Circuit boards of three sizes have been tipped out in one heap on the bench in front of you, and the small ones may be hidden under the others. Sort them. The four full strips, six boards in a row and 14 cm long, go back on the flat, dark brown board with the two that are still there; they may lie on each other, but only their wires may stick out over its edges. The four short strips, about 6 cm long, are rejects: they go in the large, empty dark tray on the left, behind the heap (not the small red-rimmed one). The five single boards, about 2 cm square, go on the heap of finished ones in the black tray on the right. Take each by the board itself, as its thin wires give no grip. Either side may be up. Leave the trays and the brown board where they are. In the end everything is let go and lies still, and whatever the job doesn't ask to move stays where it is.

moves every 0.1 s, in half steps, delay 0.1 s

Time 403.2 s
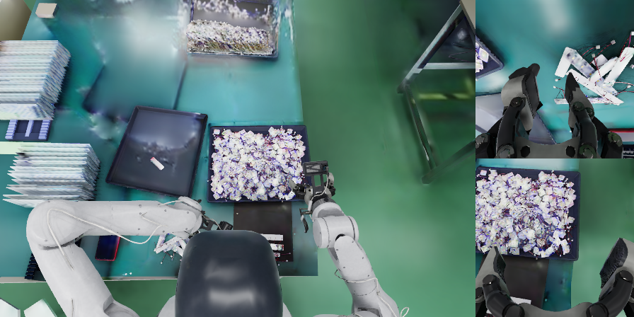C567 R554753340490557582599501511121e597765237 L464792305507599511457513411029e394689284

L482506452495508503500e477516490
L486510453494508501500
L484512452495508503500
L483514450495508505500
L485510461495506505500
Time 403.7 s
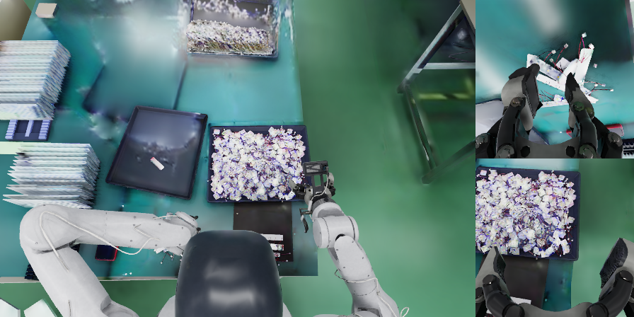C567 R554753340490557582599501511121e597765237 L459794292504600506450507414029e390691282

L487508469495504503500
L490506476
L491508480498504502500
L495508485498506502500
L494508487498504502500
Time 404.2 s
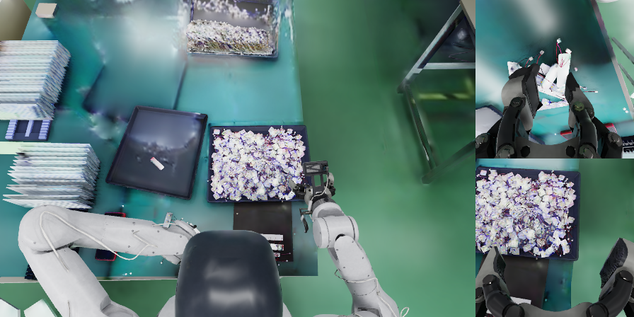C567 R554753340490557582599501511121e597765237 L457796285502600503446503416029e389691281

L496508487498504502500
L496508489497504504500
L496508489
L498508491498502502500e496514501
L499504496e494512499
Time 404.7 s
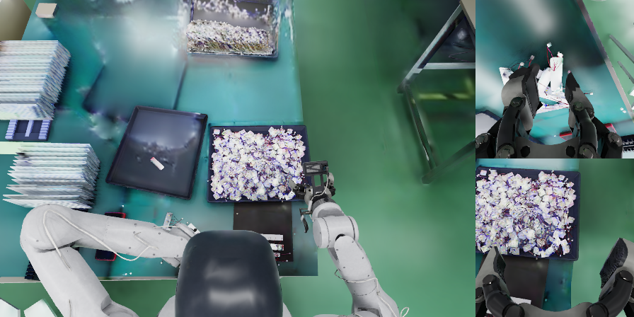C567 R554753340490557582599501511121e597765237 L456798282500600501444501417029e390692282

hold
hold
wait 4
L498516500
L496532499
L497536495
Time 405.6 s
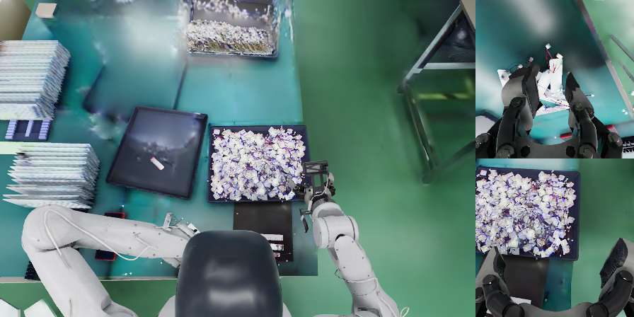C567 R554753340490557582599501511121e597765237 L456800283500600501443501418029e389695282

L499532496498502500500
L499524496
L499518496
L501512496
L500508498
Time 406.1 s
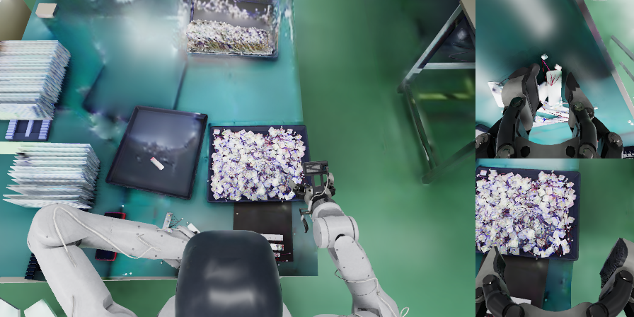C567 R554753340490557582599501511121e597765237 L455806282500600501442501418029e390698283

L500506498
L500504498
L500502498500500500494
L500502498500500500494
L501502496498500500488
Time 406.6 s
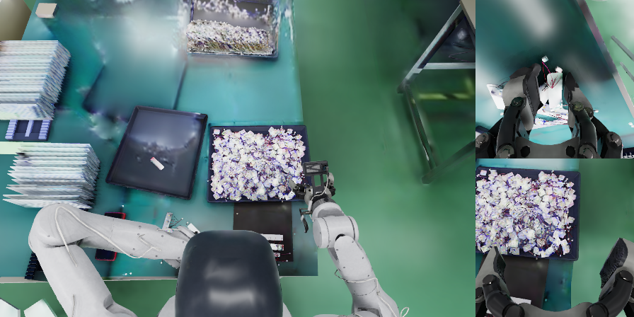C567 R554753340490557582599501511121e597765237 L455807282500600501443501418025e390699284

L500500498500500500488
L500500500500500500489
L500500498500500500491
L500500498500500500494
L500500500500500500494
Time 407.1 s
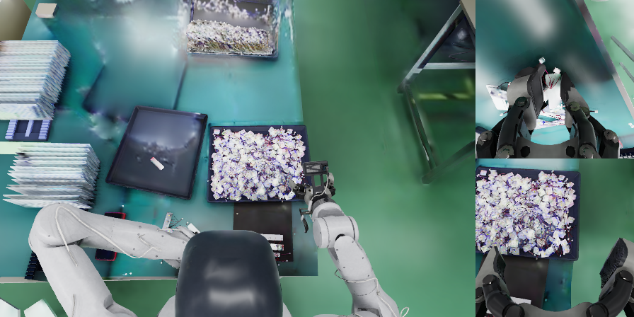C567 R554753340490557582599501511121e597765237 L455807282500600501443500418016e390699284

L500492500500500500504
L500486500
L500468502
L501456504
L503446507
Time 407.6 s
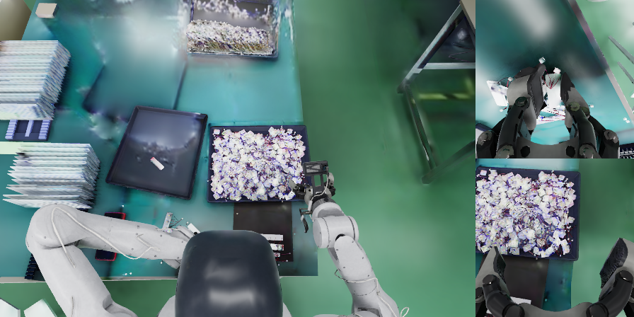C567 R554753340490557582599501511121e597765237 L455803281500600499443499418017e390697283

L501440506e481476480
L503462507e484490487
L505486507
hold
hold
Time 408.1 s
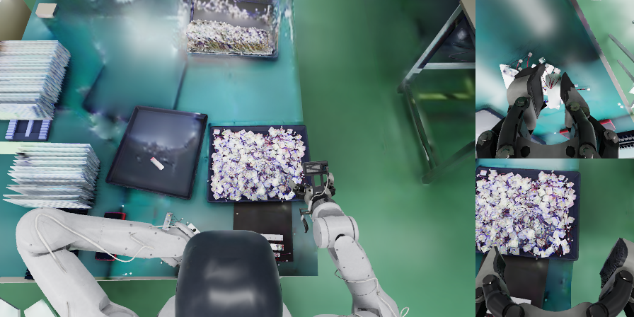C567 R554753340490557582599501511121e597765237 L455795282500600500442500418017e387693280

hold
L496486522502494500500
L494474544504490499500
L494476568509488498500
L492484576509488498500
L492490576507488497500
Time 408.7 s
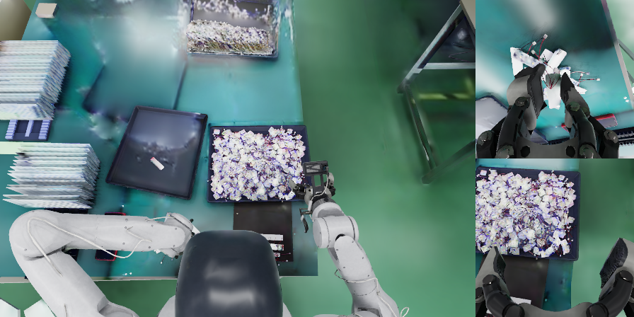C567 R554753340490557582599501511121e597765237 L454791292500600503449503414017e385691278

L492492576507488497500
L490494575506488499500
L490496575506488499500e498516502
L492498576507488497500e499520504
L490502573507488497500
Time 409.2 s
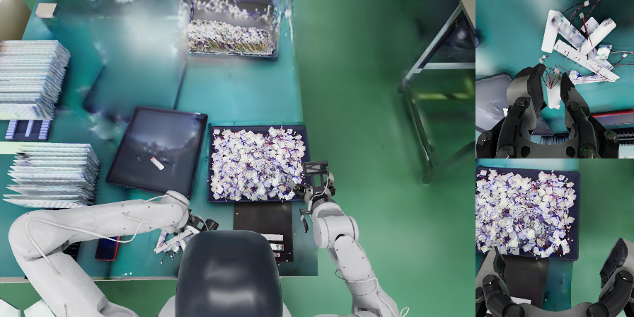C567 R554753340490557582599501511121e597765237 L451790311501600509458509410017e385693279

L491502572507488497500
L493504572507488497500
L492506574506488499500
L491506572506490499500
L491508572504490499500
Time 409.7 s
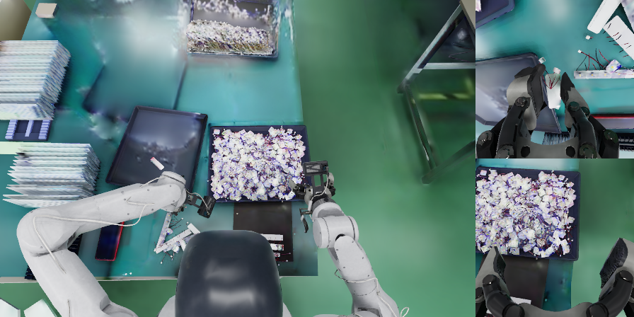C567 R554753340490557582599501511121e597765237 L449791328502599514466514407017e388695281

L491510572504488499500
L493508572507488497500
L491510572507488497500
L491514572506488499500
L491514570506490499500
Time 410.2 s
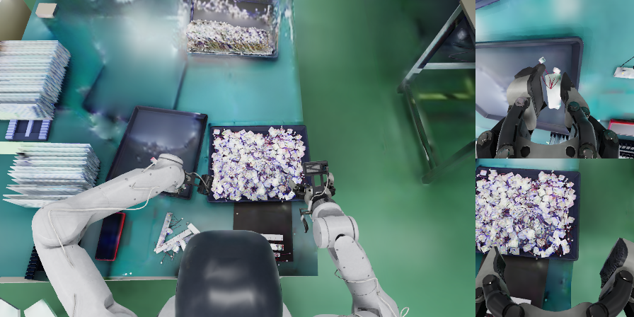C567 R554753340490557582599501511121e597765237 L446793348501598520478520405017e394699286

L491516570505490497500
L491520572505488497500
L491522570506488499500
L492530564506490499500
L493538560504490499500
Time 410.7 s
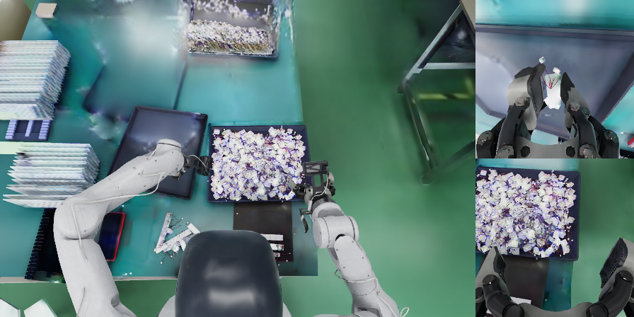C567 R554753340490557582599501511121e597765237 L444798364501597525486524404017e401704290

L493528537502494500500
L499522518
L500524512
L499518504500500500514
L498508500500500500512
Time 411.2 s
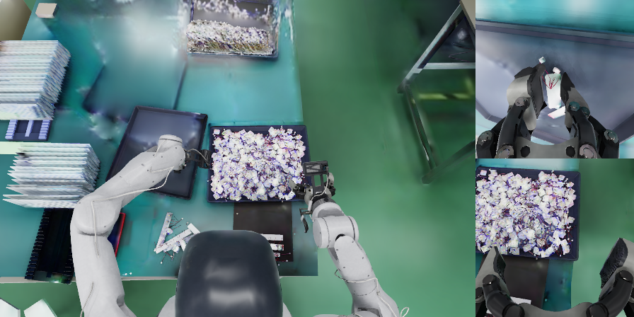C567 R554753340490557582599501511121e597765237 L443804371501597526489526404018e407709293

L500500502500500500508
hold
hold
hold
L502480498
